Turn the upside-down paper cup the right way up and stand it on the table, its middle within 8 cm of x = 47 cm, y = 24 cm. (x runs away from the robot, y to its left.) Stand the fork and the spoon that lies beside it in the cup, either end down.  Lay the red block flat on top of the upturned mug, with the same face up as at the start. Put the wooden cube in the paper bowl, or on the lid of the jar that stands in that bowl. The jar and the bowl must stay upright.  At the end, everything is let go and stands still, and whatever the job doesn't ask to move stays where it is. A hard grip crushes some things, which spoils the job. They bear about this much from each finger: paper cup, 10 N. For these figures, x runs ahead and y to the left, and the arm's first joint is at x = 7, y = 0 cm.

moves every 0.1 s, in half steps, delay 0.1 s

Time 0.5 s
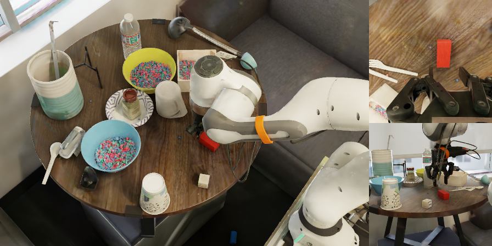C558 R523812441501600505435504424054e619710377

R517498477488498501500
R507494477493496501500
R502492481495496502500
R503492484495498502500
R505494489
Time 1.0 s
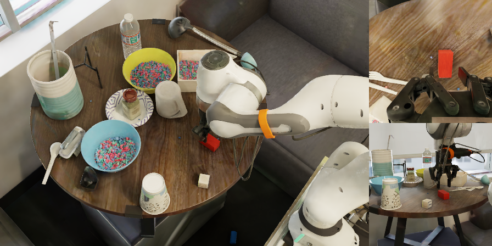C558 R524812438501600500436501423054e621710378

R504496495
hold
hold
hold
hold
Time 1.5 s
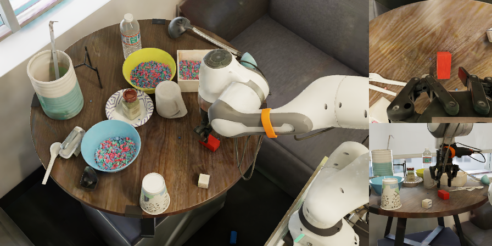C558 R525811438500600499436500423054e622710377

hold
R497526501
R496552500500498500500
R495566502
R491570505
R489550506
R488530507
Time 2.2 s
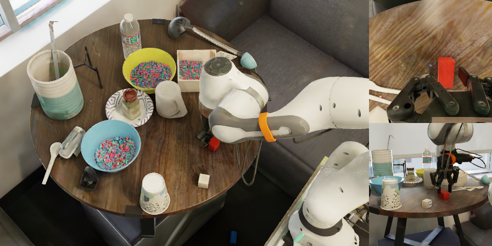C558 R526820437501600499436500423054e621710379

R486512507
R486504507
R486502507
R486502507
R489502506502500501460
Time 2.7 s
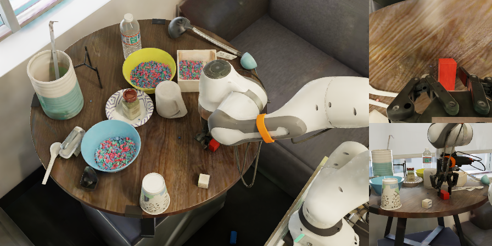C558 R525821437501600499437500423054e620710379

R492502503502500501460
R495502502500500500460
R496502503500500500460
R497500501500500500469
R497500501500500500470
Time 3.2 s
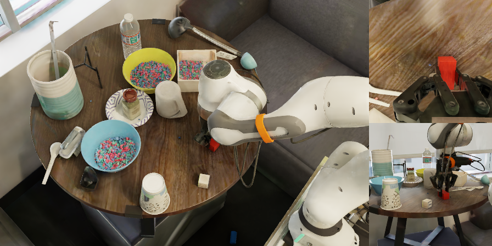C558 R525821438500600499437499423030e619709380

R497500501500500500470
R496470503500500500470
R496438503
R483398518
R475366530
R454360556
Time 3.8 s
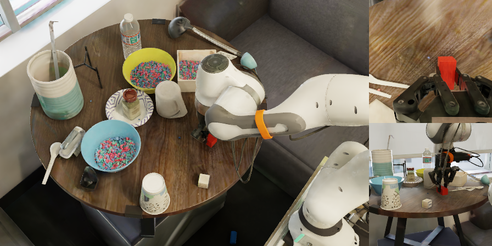C558 R521812439499600500437499422030e618709381

R441368578
R424394601
R413418618497500492490
R405442628498500490490
R399456634499500488490
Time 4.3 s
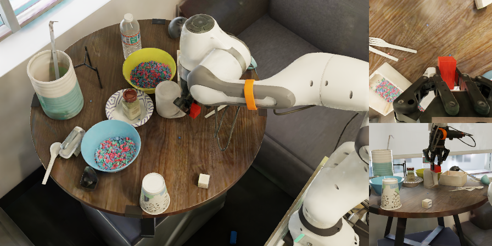C558 R503790455495600500437497423030e606709389

R415478619499500488490
R432496603501500489490
R464500572501500489490
R490494544502500490490
R508484526502500492490
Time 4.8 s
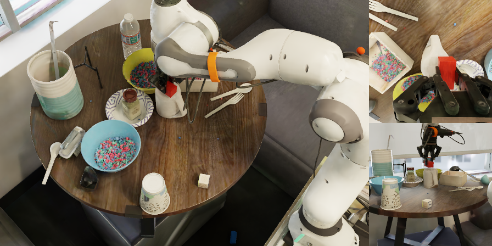C558 R490793468497600498437497423030e592710401

R518476517503500493490
R523474513503500493490
R524476514503500493490
R521482512
R516488508
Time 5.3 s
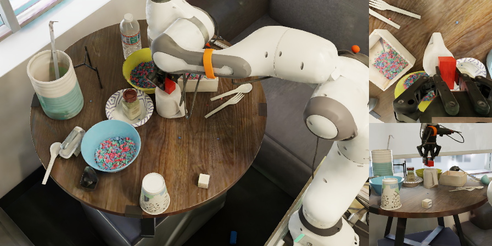C558 R491790470500600499437499422030e590711403

R510496502
R505498498
R504500497
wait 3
R502502496
R502502496
R502502496
R502502496
hold
hold
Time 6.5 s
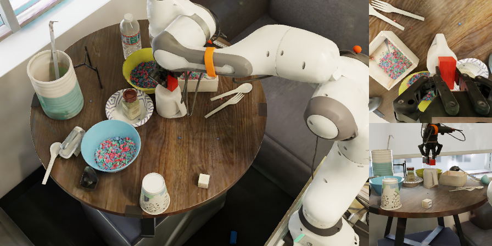C558 R493789471501600499437500422030e590711403

hold
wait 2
R496518503
R496536503
R494544504
R493546506
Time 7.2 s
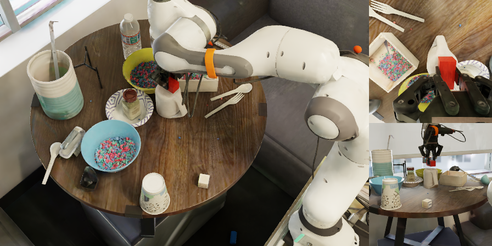C558 R494792470502600499437500422030e590711402

R490532506
R489518508
R487508509
R487506509
R487504509503500504522
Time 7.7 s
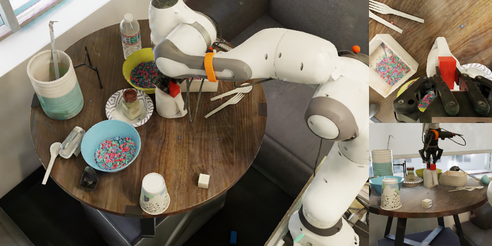C558 R494795470502600499437500422030e590711402

R487504509503500504522
R489504510501500503522
R490506506502500501515
R493506506500500500505
R494504504
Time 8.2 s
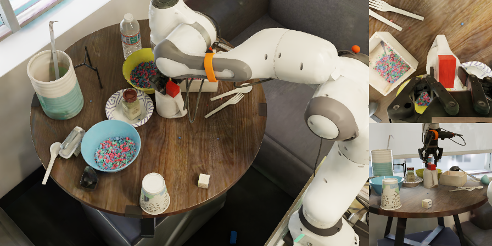C558 R493796470500600499437500422052e590711403

R496502503
R496500503
R496498503
R496496503
R496496503
R499496502
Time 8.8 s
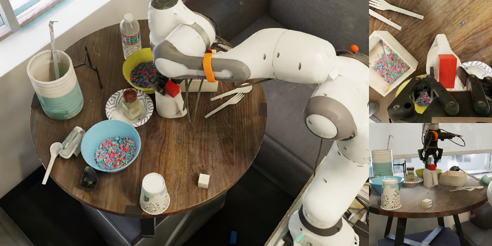C558 R492796471500600499437500422052e590711403

hold
hold
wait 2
R504470495
R505440494
R513428473500496500500
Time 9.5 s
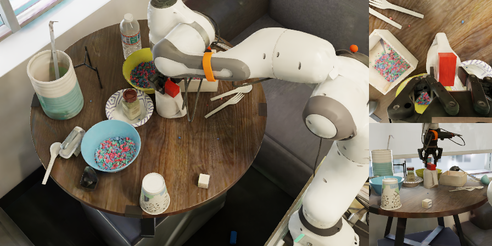C558 R492794471500600499437500422052e590711402

R522426453500490500500
R542456411500482500500
R557482379500476500500
R572518352500472500500
R583544338499468502500
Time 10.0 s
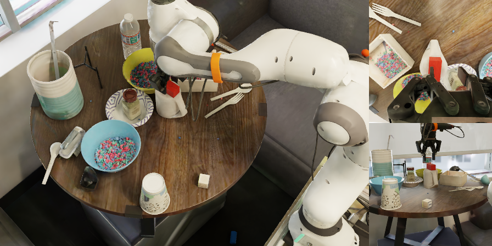C558 R496786456502600500447501415052e598709395

R586562335498468504500
R586572337497468505500
R584578341498470508500
R582580344498470508500
R581584346498470510500
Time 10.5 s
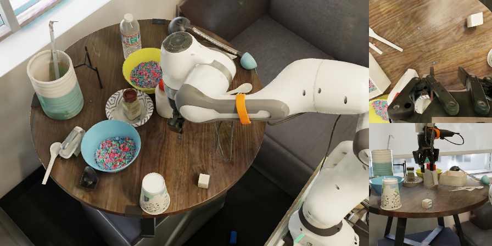C558 R507797430505600501463502407052e612709384

R580584350498470510500
R574580362498474510500
R569574378498476510500
R551552420498484510500
R534532456496492509500
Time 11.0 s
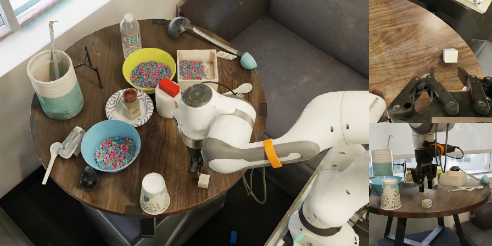C558 R517810406504600502480503402052e626711376

R520516481496498509500
R510510489494500508500
R507508490494500508500
R507510490495500506500
R508508493496500505500
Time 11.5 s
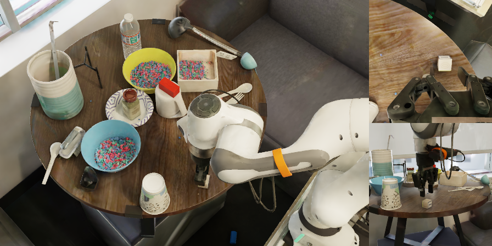C558 R519811404502600501481501402052e630713375

R506504496
R505500498
hold
hold
hold
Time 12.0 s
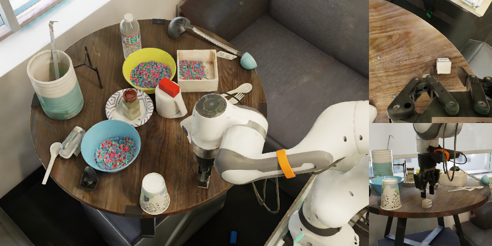C558 R520812404500600500481500402052e632713374

hold
hold
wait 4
R497526501
R496552500500496500500
R496564500
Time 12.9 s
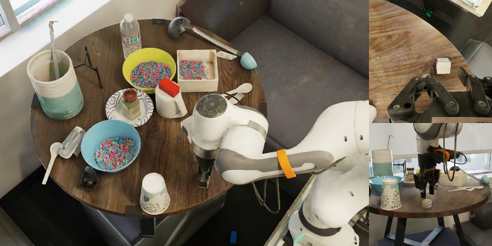C558 R520815404500600500481500402052e631713375

R498568499
R498546499
R498524499
R496506498
hold
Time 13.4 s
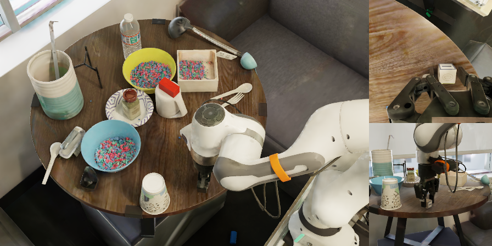C558 R520822404501600499482499402052e628712376

hold
hold
R498496499500500500460
R498496499500500500460
R498496499500500500460
R498496499500500500461
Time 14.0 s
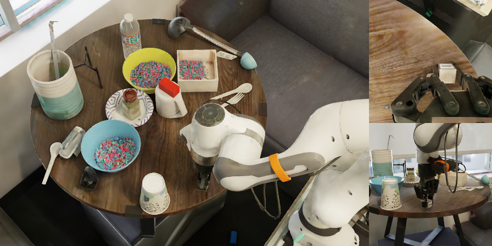C558 R520822404500600499482499402030e628712376

R498496499500500500470
R500496500501500498470
R499498502501500498470
hold
hold
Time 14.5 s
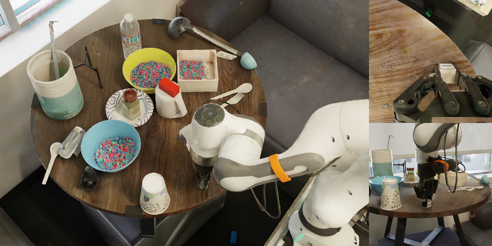C558 R519821404500600499483499402030e628712376

R503500504
R503500504
hold
hold
hold
hold
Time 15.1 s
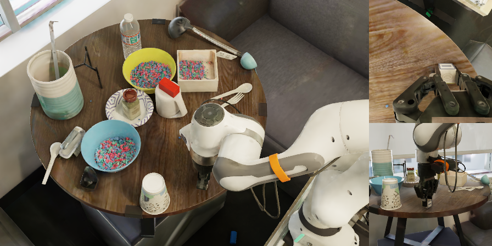C558 R520821404501600499482500402030e628712376

hold
R495474506
R487446514
R460420543
R436404571
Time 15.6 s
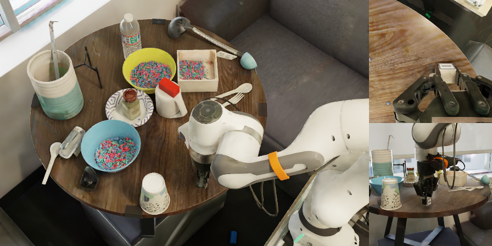C558 R517814406501600499482499402030e625711377

R414408603
R399420621
R389436629
R381446632
R375452634
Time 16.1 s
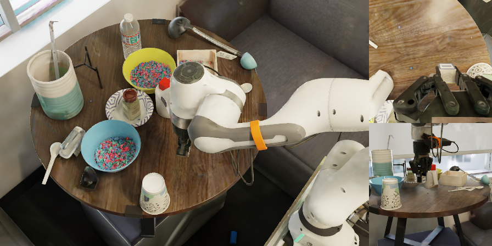C558 R502799424499600500481499402030e613709383

R373454633
R371456634
R370456636
R370460636
R369462637
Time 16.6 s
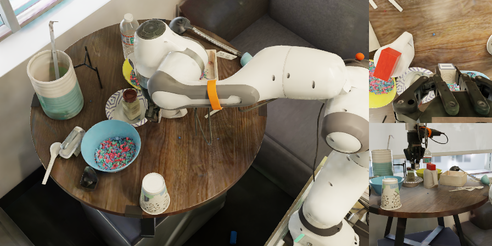C558 R480790446499600498481498402030e590711398

R383480622
R394494607
R427502572
R454500542
R476494522505498498490
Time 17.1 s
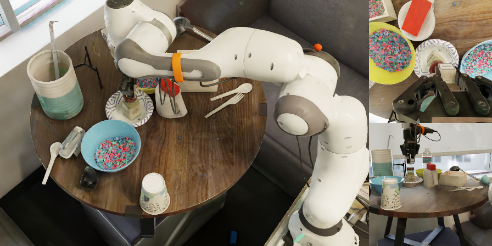C558 R464790463500600497481497402030e573719410

R490486513507498499490
R496484509507498499490
R496488505507498499490
R497496501
hold
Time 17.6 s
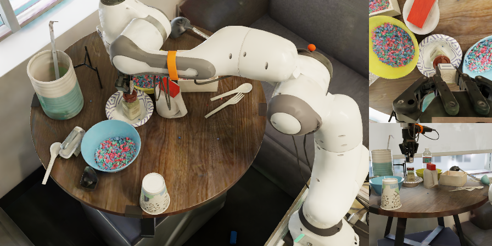C558 R463788464501600499483499402030e570721412

R502506501
R503506504
R501504503
R502504501
hold
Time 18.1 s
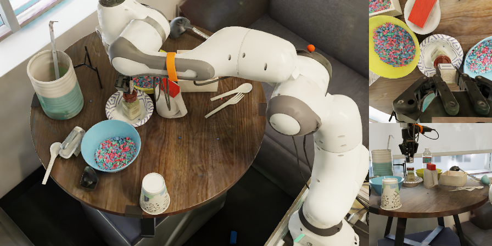C558 R463788465501600500482500402030e570721411

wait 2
R505514498
R512526499
R512534499
R509534500
R509520500
R506508501
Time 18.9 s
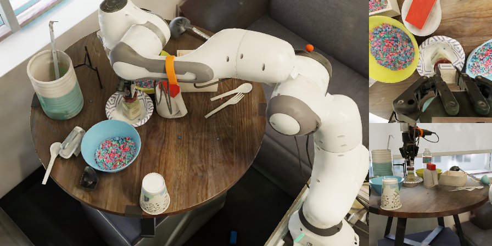C558 R464794464502600499482500402030e570721411

R506498501
R506494501
R506494501500500504522
R506494501500500504522
R506494501501500503522
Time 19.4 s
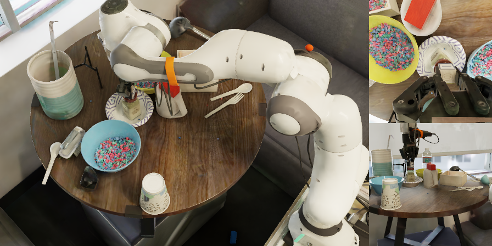C558 R464794465501600500482500402042e571720411

R507496499499500502514
R504498497499500502505
hold
R499502497
R497502496
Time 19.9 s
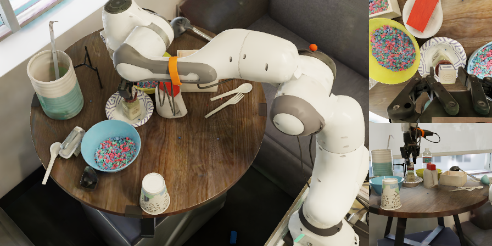C558 R465793465501600500482501402052e572719411

R497500496
R496500498
R496500498
R495500497
R495500497
R496500498
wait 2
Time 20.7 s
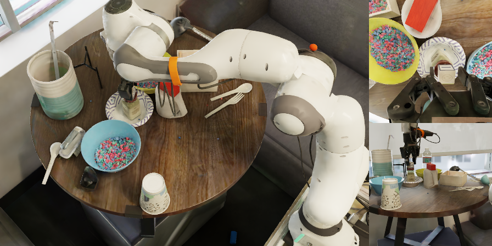C558 R465793464500600500482500402052e572719411

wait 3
R500472496501496498531
R502444490504494495531
R518434462514478484528
R536434437525464474518
R557452412544442463509
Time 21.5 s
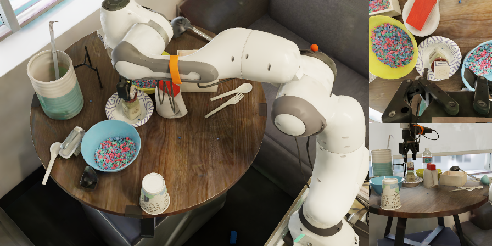C558 R466786459505600506495506400083e574718407

R570470394556428456500
R580484392565418451500
R587488400570412451500
R587486415570410454500
R583482426571410458500
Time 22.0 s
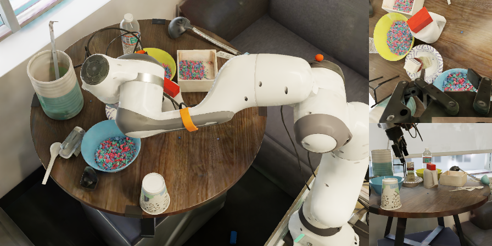C558 R473783439517588545546533418083e581713396

R574476433572410463500
R562472434573408468500
R550470431574408471500
R544470426575408473500
R538472419575408476500
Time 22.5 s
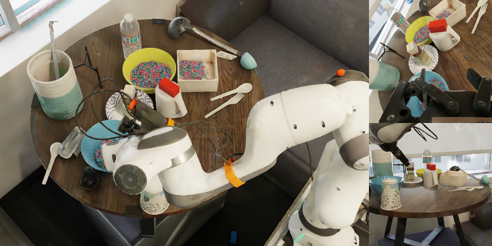C558 R480780420491554584590541483083e600709384

R535474412575408478500
R535482402575410482500
R536486395576410485500
R541502384575412487500
R544516377577412487500
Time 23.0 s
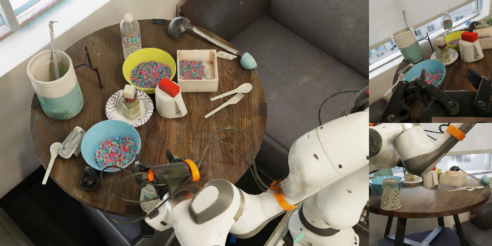C558 R483780401450522584586524545083e615709378

R543540394566426491500
R541560413553440496500
R526542448532462502500
R511520472515478505500
R501496485506488507500
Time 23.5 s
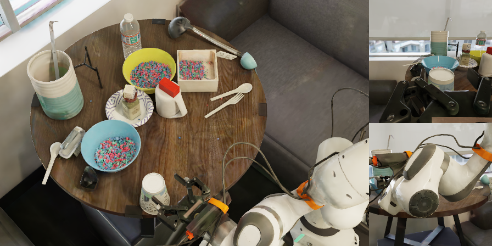C558 R490791386424503565565498576083e625711376

R494486489501492507500
R494484489500494509500
R495486491500494509500
R497488492499496506500
R500490496
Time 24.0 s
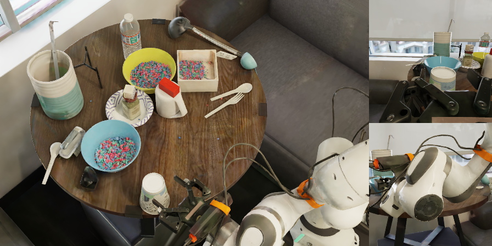C558 R489790385422501563563499578083e625711376

R503492499
R501494503
R502498505
R502502505
R500502504
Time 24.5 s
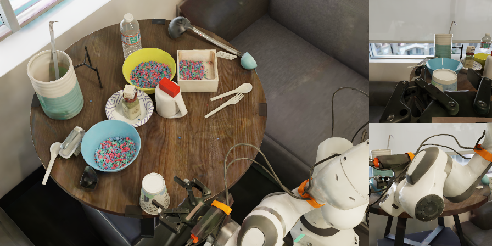C558 R489789384422500563563500578083e626711376

hold
hold
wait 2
R479506517
R458510533
R446540545
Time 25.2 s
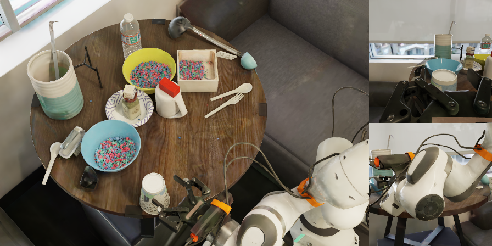C558 R488788386422498562562499578083e623711376

R437570550
R444596535
R453610520495502496500
R464602505495502496500
R471588495495502497500
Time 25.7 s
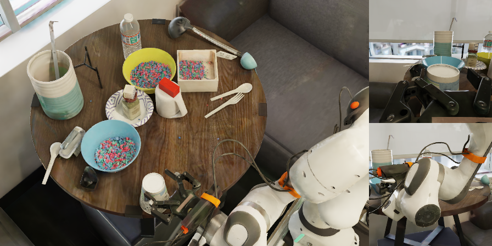C558 R482800393422498562562498578083e608709378

R477558493495502497489
R479532492496502498489
R483514494496502500492
R486504496
R488514497
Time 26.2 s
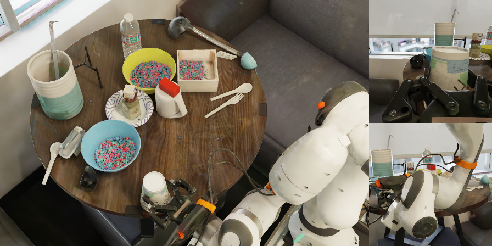C558 R481807393422499562562499578072e596709380

R488526497
R490536498
R489544499
R487536499
R487528499
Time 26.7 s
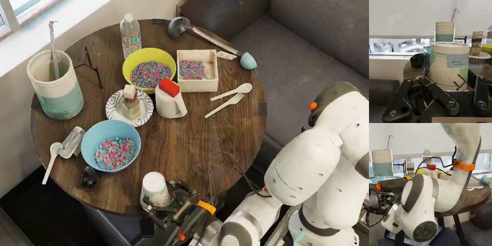C558 R481809393422497562562499578072e593710380

R488528497495502496500
R490526498494502495500
R490510498494502495500
R490494498494502495500
R490472498494502495500
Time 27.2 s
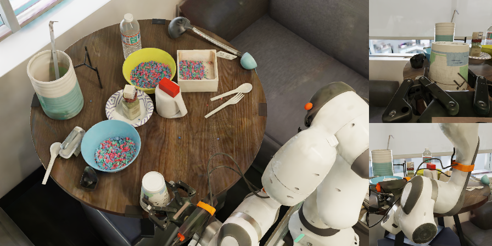C558 R480809393422497562562500578072e593710380

R493450497495502496500
R498430499
R504416502
R506434505
R507454508
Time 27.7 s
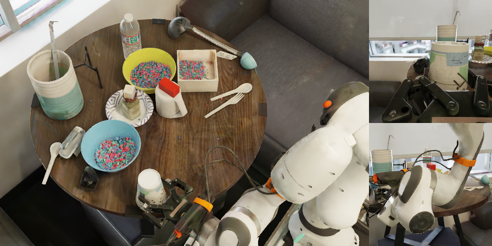C558 R478800391421498561561501579072e600709379

R509476509500504496500
R510492511501504494500
R512498512501506494500
R508496511500504496500
R506496505
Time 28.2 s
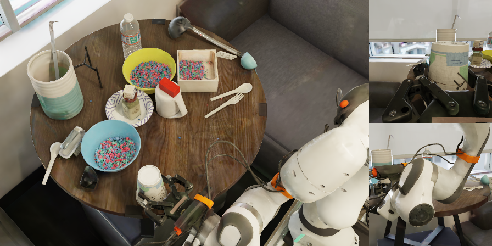C558 R479798392422499562562500578072e606709378

R503496504
hold
hold
hold
hold
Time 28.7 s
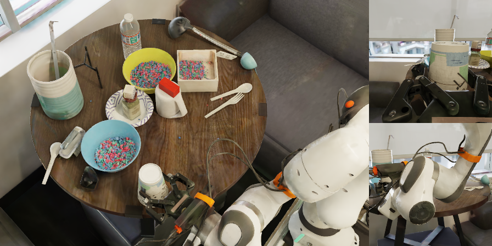C558 R480797392422500563563500578072e608709377

hold
R500502500468502527500
R500502500435504553500
R501502498405506579500
R499500497390508594500
R498498495383508602500
R497496492381508608500
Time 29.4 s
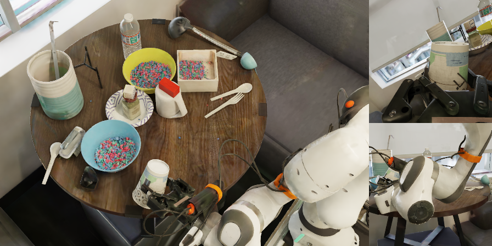C558 R481797394424501566551564558072e608709377

R497498492379508611500
R495500491377510615500
R495502491377510617500
R495502491378510619500
R495504491379510622500
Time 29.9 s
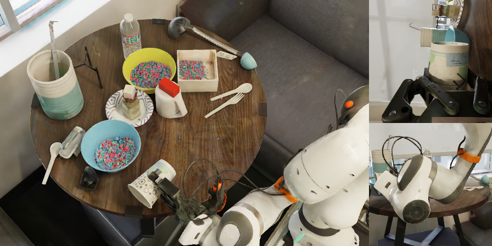C558 R482796394427501569492599490072e607709377

R494504493378510624500
R495506491379510626500
R495506491378510628500
R495512491389510618500
R495516491401508608500
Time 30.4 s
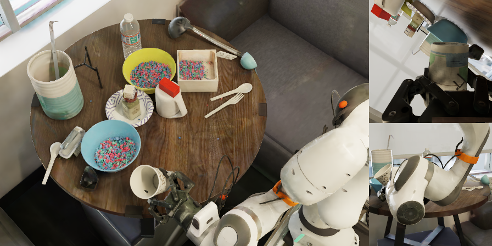C558 R483797395431501572435543437072e604709378

R495526491431506576500
R494536489462504544500
R494542489484504521500
R493542486494502513500
R490540484498500508500
